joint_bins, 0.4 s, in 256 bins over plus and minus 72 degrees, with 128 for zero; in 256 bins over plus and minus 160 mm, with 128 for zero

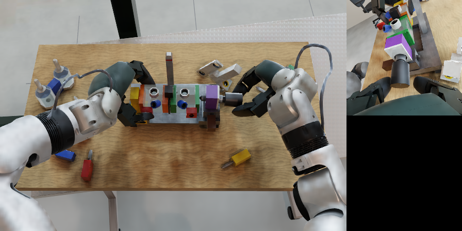R joints -55 -28 24 27 -17 53 44, 368 -95 146, -22 81 -54, 91 -2 -41, 32, tips -27 57 124, -25 96 121, -53 37 50. L joints -92 52 -109 5 -73 19 31, 366 67 166, -2 -73 -69, 100 -3 1, 53, tips 22 49 121, 24 111 119, 49 35 46. Camera 1 3 803, 46 3 -89, 1 -100 -3

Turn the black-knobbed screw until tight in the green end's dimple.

179 135 113 99 119 60 56 109 128 127 128 128 129 128 128 128 128 128 128 128 128 128 128 128 22 128 128 128 128 128 128 128 128 128
